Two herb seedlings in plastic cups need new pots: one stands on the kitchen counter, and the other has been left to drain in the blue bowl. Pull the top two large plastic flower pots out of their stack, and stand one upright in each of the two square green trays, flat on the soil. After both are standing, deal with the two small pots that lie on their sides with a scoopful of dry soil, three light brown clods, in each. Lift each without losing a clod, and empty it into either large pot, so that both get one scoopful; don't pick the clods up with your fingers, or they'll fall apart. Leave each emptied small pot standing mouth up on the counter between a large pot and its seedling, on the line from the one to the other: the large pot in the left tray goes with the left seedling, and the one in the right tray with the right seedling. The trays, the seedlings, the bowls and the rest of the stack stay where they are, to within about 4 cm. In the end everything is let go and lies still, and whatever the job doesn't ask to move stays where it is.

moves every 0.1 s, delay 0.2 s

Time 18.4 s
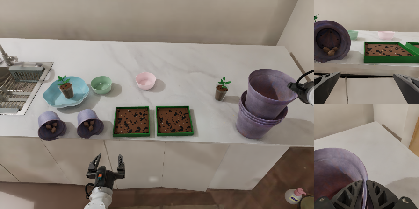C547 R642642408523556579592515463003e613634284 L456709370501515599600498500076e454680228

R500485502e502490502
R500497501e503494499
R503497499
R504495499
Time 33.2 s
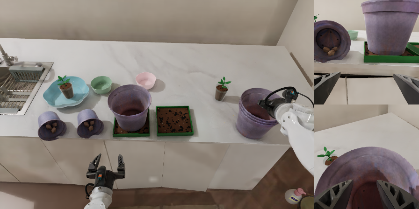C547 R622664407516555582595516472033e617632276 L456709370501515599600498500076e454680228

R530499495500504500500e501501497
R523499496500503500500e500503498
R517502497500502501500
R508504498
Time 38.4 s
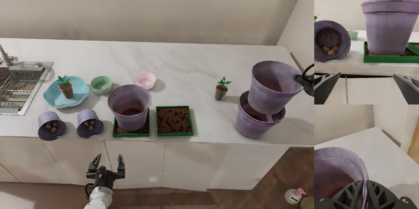C547 R642635408523555580592515464003e616627283 L456709370501515599600498500076e454680228

R500498501
hold
hold
hold
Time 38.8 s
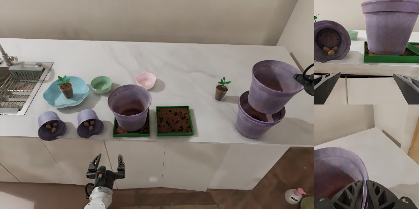C547 R642635408522555581592515464003e616627283 L456709370501515599600498500076e453680229

R490499501 L499499502500502503500
R481500503500498500497 L498498504500504506500
R469500506500496501497 L497496506501505509495
R465500507500496501497 L496496507501506511495
R462499508500496500497e499498503 L496496507500507511500
R461500507500496500497e500496503 L497496506500507511500
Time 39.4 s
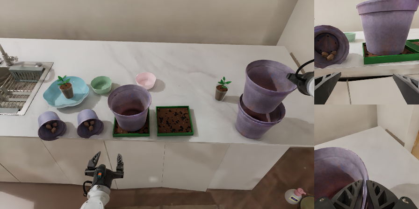C547 R635634409520555581593515466003e615628284 L455708372505515599600508494073e449681230

R464496506501496500497 L497495507501506511500
R464494507502496500497 L497495507501506511500
R472499506500497500497 L499497505500505507500
R471500506500497500497 L498498504500505507494
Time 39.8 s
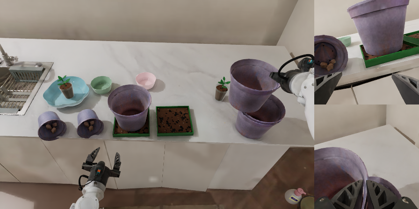C547 R620635412516555582594515471003e615628285 L453706374511516598596524485072e442681232

R467500506500497500497e497499507 L498497505500506510494
R459501507501495501497e496499508 L497497507500506511500
R472498505501496500497 L498497505501504507500
R474501505501497501497 L498497505501504507500
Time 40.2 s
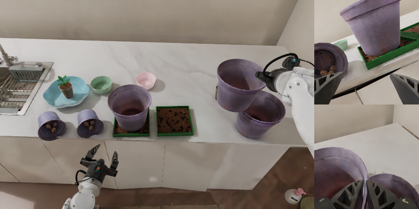C547 R608636414513556582596515475003e613629288 L452705376517518597591536478066e436680235

R468507506500497501497 L498498505500506510500
R460509507500496501497 L497496507500507511500
R471507505500497500497 L498497505500504507500
R473510505500497500497e496500506 L498498505500504507494
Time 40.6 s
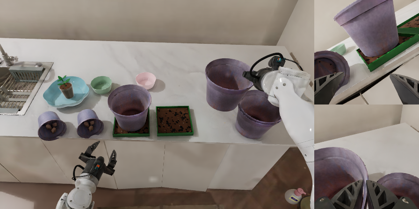C547 R596637416509555583597516479003e611630291 L451704378521520596584547472066e431680237

R471514505500497500497e495501506 L498498505500506510494
R465514505500496500497 L496496507501507511500
R474508505500497501497 L498497505501504507500
R474513504500497501497 L498498505500504507500
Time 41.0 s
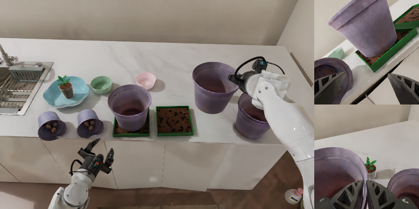C547 R585641418506555583597515483003e608631294 L450703380526523594575557466061e426678240

R472517505500497500497 L498498505500506510500
R466521505500496500497 L495496507501506511500
R474515504500497501497 L498497505500505507500
R475515504500497501497 L499498504500505508493
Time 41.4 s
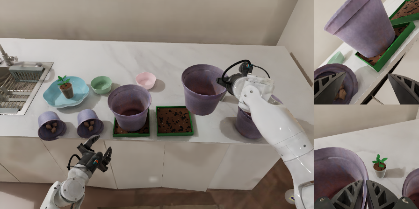C547 R575646420502555584598516487003e605634297 L448702382529526592565566461061e421677244

R472517505500497500497 L498497505500506510493
R466522505499496500497 L497496507501506511500
R475515503499497501497 L497497505501504507500
R479518503500498501497 L498498505500505508500
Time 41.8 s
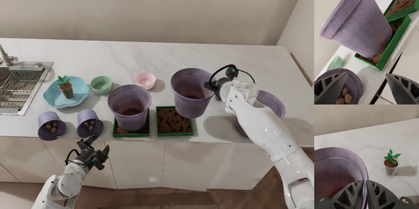C547 R564653421499555584598516491003e601637300 L447700384533529590553573457054e416674247

R479524504500498500497 L497498506500507511500
R475530503 L496495508501507511500
R479531503 L496496507500507512494
R482532503 L496496507500508513494
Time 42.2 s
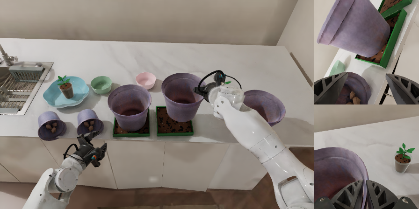C547 R555661423496555583599515494003e597640302 L446699387536533587539580454054e411672251

R486530501 L496495507501506511500
R492522499 L495496508501507513500
R498515500e496510496 L496496509500510516500
R501514500e497509496 L493493512501510517494
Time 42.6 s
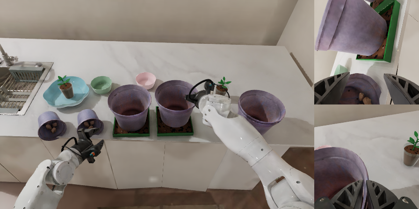C547 R549671424496555583599516495003e594644303 L444698389538540584520585451049e407668257

R499515499 L494492512501510517494
R499511499 L494494511501510517493
R500507499 L494493510501509515500
R500504500 L496496507500506510500
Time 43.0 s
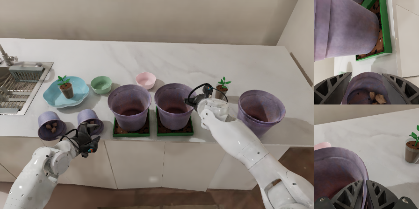C547 R549676424496555583599516495003e592647302 L442696393539549578491586451043e402663264

R500502500 L497497506500505509500
L497498505500505509500
L496496506501505509500
L496497505501504508500
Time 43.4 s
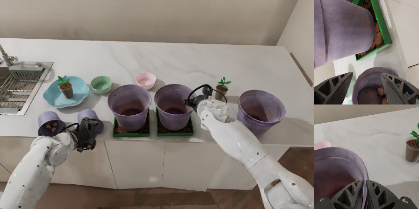C547 R549677424495555583599516495003e592647302 L441694396538555575473584452040e401659269

L497498504500504507500
L497498504500504507500
R500501500500499500523 L498498503500502505500
R500501500500499500523
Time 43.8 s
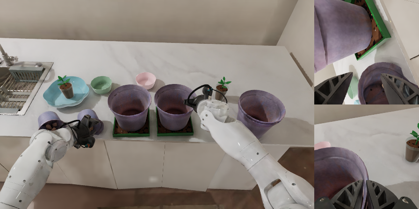C547 R549677424495555583599516495003e592647302 L439693398536558573461581455040e400658272

R501501499500500500518
R502501499
hold
hold
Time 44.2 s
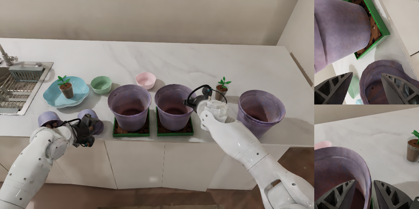C547 R548678424495555583599516496025e592647302 L439693398535559572459579455040e400657273

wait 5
R500491499 L498502506500501500494
R501482497 L497504511500502500494
R503470494 L497505515500501499493
R507464493502499499500 L497505516
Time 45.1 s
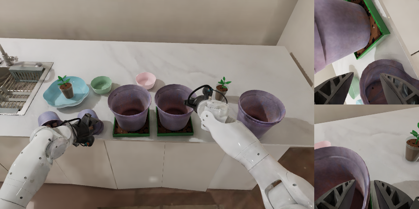C547 R549676423495556583599516495025e593647302 L438693399536559572458579456036e400657274

R508465494503499499500 L497504514500501499500
R516471492504498498505 L497503512
R524475490505497496505 L497503510
R530477490505498495500 L499502509
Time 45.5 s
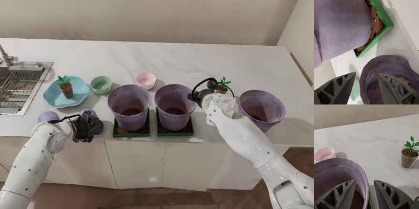C547 R551664420494553584599515497026e597643300 L437695405537559571458579456031e403657279

R532480489505498495500 L499502509500500500492
R532480489505497495500 L499502509500500500492
R534482489505497495500e521490475 L499502508
R532483490505498496505e518491477 L499501504
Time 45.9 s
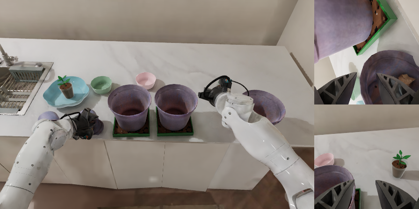C547 R561655416493547588599510503029e606639293 L436696409537559571457579456026e405657282

R526489490503498496505
R521491492503498497500
R517490494503499498500
R515493495502499498500
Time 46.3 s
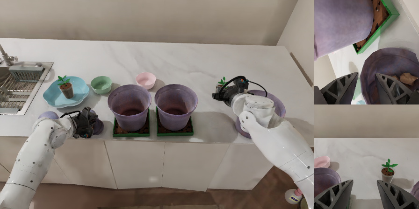C547 R571648413492542590600505507033e612635285 L436696410537559571457579456023e406657284

R509496497
R508496498501500499500
R506496498501499499500
R507495498502499499500
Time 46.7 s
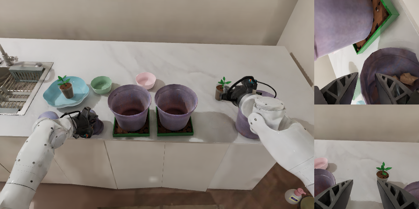C547 R576646411491540591600502508034e615632281 L436696410537559571457579456023e406657284

R507495498
R507496497501500499500
R506496497
R503498499 L500500500500500500476
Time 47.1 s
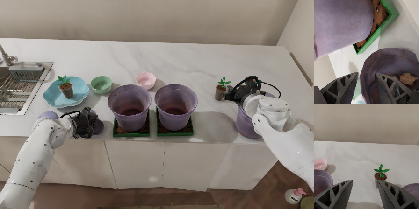C547 R578644411491538592600501509034e616631280 L436696410537559571457579456023e406657284

R501499500 L500500500500500500476
L500500500500500500489
hold
hold
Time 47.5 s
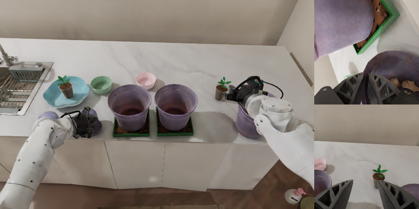C547 R580643410491537592600501509034e617630279 L436696410537559571458579456004e406657284

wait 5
L500494500
L500487500499500499496
L502472501497499498496
L502458503497498498496
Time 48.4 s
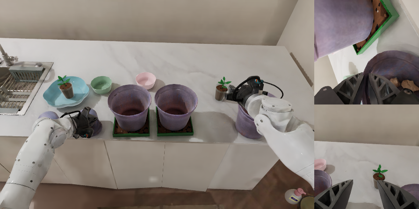C547 R580643410491537592600501509034e617630279 L436695410537560571458579455004e406656284

L507444506497498498496
L509440507496498497496
L511441508497498497496
L510448507498498498496
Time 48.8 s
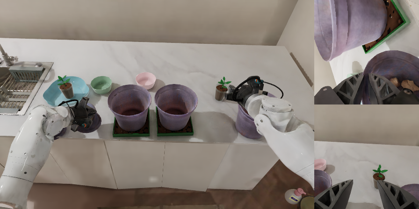C547 R580643410491537592600501509034e617630279 L437681410537565567461576448004e405653288

L506469504
L502486503
hold
hold
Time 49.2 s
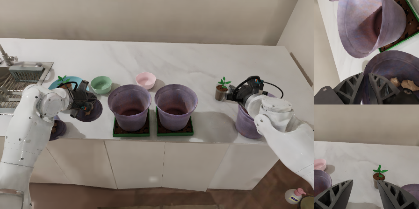C547 R580643410491537592600501509034e617630279 L440665412538566565464575445004e407648294

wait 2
L505490501
L510482502
L523468505
L531460506501501499496
L536463507
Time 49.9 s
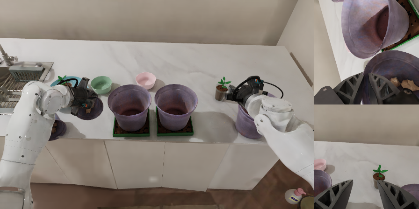C547 R580643410491537592600501509034e617630279 L443661412537566565465575444004e408647297

L533474508
L533481507
L522487505
L524491506
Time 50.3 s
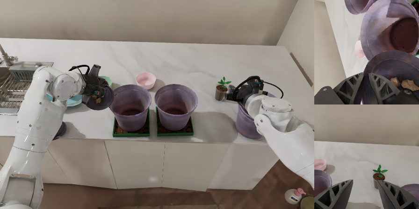C547 R580643410491537592600501509034e617630279 L456649415538565566465576445004e414643304

L529496507e510491511
L539495507e514491512
L525497506
L527498506
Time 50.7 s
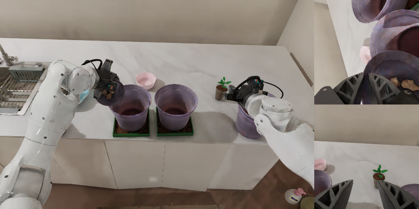C547 R580643410491537592600501509034e617630279 L467645418539565566465576445004e419640309

L530500508
L539500508
L526500506
L525500506
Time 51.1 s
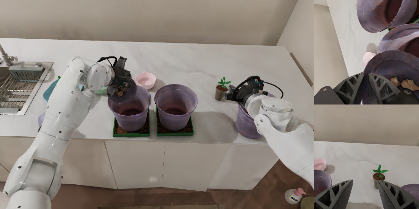C547 R580643410491537592600501509034e617630279 L479645421539565566465576445004e426638313

L529500508
L538500508
L526499506
L526500506
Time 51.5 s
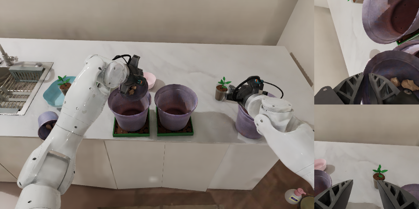C547 R580643410491537592600501509034e617630279 L491645424539565566465576445004e434636317

L530500508
L538500507
L525499506
L525500506502501500496
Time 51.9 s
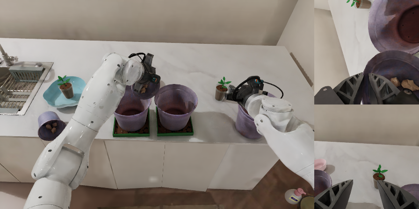C547 R580643410491537592600501509034e617630279 L503645426539565565465576445004e443633319

L530501507503501501496
L537502506502502502496
L523500504
L522500503503503503496
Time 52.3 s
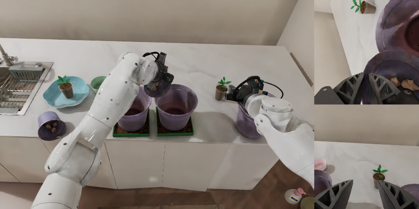C547 R580643410491537592600501509034e617630279 L515645429539563567464577448004e451630321

L529501503506505505496
L535502501507507506496
L531503500510508507496
L529505499513509508496
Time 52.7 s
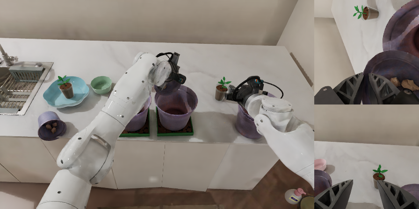C547 R580643410491537592600501509034e617630279 L526645431540561568457578455004e459627321

L522507494516509507496
L513508491517508505496
L503510492517506504496
L503510491517506504496
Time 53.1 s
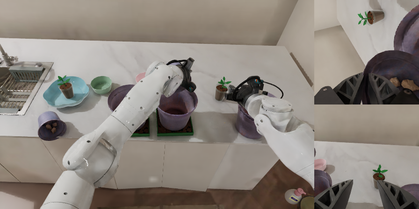C547 R580643410491537592600501509034e617630279 L536645430543551575445580477004e461630320

L504510489517506504496
L503511489517505503496
L503511489516504503496
L503512489515503503496
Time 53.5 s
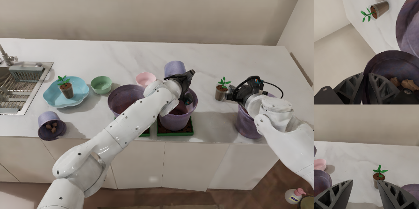C547 R580643410491537592600501509034e617630279 L537648427546533582440580502004e452639318

L503512489514503503496
L502513489514502502496
L501512490514501502496
L502512490513501502496
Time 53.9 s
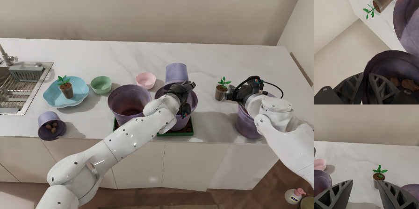C547 R580643410491537592600501509034e617630279 L537651424548515586437575522004e448646315

L501509492508501502496
L500508494506501502496
L500505495508501501496
L501508494509501501496
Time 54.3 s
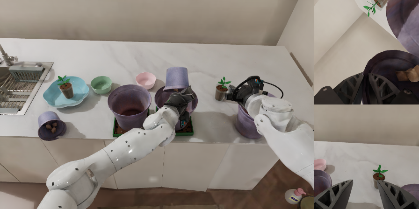C547 R580643410491537592600501509034e617630279 L538654421549503587436569534004e446650312

L500509496505500501496
L501508496504501501496
L501504495506501501496
L500506497504500501496
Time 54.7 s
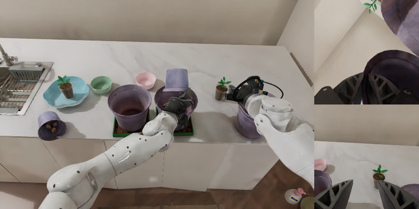C547 R580643410491537592600501509034e617630279 L537655419550494587435564541004e446652311

L500505498
L501502499
hold
hold
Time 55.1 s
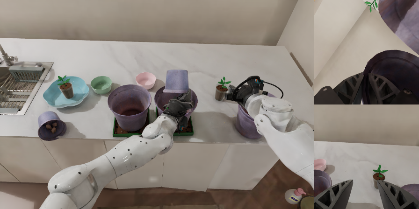C547 R580643410491537592600501509034e617630279 L537656418550491586435562544004e446653310

L500498499497500498496
L499495500495500495496
L497487501491500491496
L495485502488499488496
L496480502487499486496
L496481502486499486496
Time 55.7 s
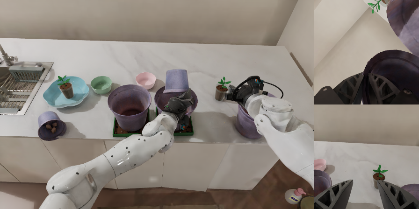C547 R580643410491537592600501509034e617630279 L537654419549495587441572537004e445653310

L495481502487499486496
L496481502487499486496
L496484502486499485496
L496484502487499485496
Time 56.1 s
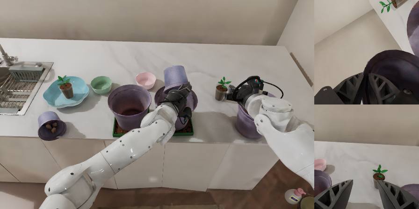C547 R580643410491537592600501509034e617630279 L535647420547503588456588520004e445653310

L494489502487499486496
L494491502486499486496
L494492503486499486496
L494492503487499486496
